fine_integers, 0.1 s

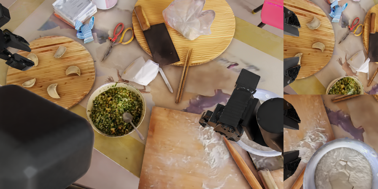R 367 -297 166, 16 -4 -99, -24 -97 0, 45. L 434 345 198, 31 -42 -85, -81 -59 -1, 45. Camera 52 -149 995, 40 11 -91, 28 -96 0
36672,-29692,16644,30866,-3674,2522,4463,43379,34483,19816,25097,-12770,7102,4465

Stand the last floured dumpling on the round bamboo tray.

36675,-29710,16632,30868,-3695,2519,4592,41526,37056,22617,25491,-12390,7037,4542
